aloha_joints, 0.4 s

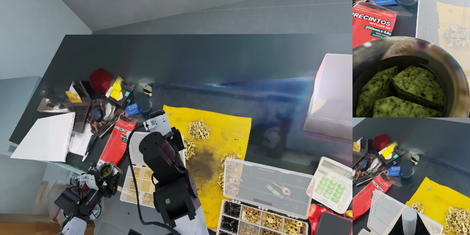R joints 40 117 127 -38 -9 15, 428 167 346, 57 68 -46, 62 -72 -30, 5. L joints 66 76 38 -16 49 38, 236 445 121, 85 4 -53, 12 -99 12, 71. Camera 322 -140 875, 25 43 -87, 30 -89 -35
[1.150, 1.321, 0.655, -0.271, 0.847, 0.661, 0.76, 0.697, 2.039, 2.218, -0.657, -0.156, 0.260, 0.06]

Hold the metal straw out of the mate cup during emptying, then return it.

[1.204, 1.349, 0.706, -0.061, 0.606, 0.434, 0.32, 0.697, 2.039, 2.218, -0.657, -0.156, 0.260, 0.00]
